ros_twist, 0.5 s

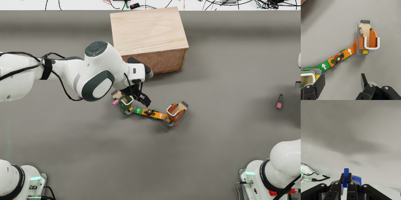R 245 -813 68, -80 1 -60, 9 -99 -13, 9. L 301 7 188, -8 -36 -93, -67 -67 32, 70. Camera -60 -3 1028, 40 -3 -92, -3 -100 2

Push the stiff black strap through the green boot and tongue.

right_twist: {linear: {x: 0.012, y: 0.108, z: 0.039}, angular: {x: 0.29, y: -0.06, z: 0.14}}
right_gripper: {position: 0.000}
left_twist: {linear: {x: 0.023, y: 0.113, z: 0.000}, angular: {x: -0.08, y: 0.11, z: 0.01}}
left_gripper: {position: 0.070}
